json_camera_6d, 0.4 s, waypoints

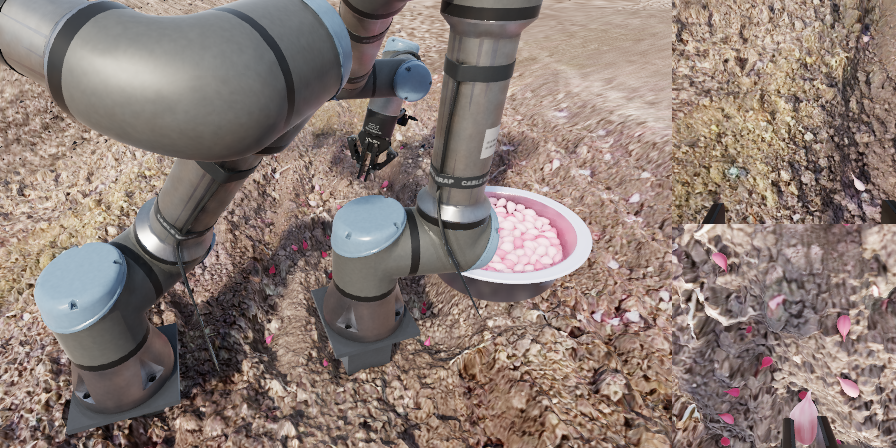R 71 -123 1087, -24 84 49, 86 41 -29, 16. L -516 -285 732, -14 42 90, 95 -20 24, 88. Camera 753, 0 -79 -61
{"right": {"position": [0.071, -0.123, 1.087], "rotation": [0.448, -0.350, 0.822, 0.862, 0.413, -0.294], "gripper": 0.016}, "left": {"position": [-0.516, -0.285, 0.732], "rotation": [-0.277, -0.886, 0.372, 0.951, -0.198, 0.239], "gripper": 0.088}}

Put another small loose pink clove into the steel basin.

{"right": {"position": [0.253, -0.104, 1.000], "rotation": [0.393, -0.385, 0.835, 0.891, 0.385, -0.241], "gripper": 0.000}, "left": {"position": [-0.516, -0.285, 0.732], "rotation": [-0.277, -0.886, 0.372, 0.951, -0.198, 0.239], "gripper": 0.088}}
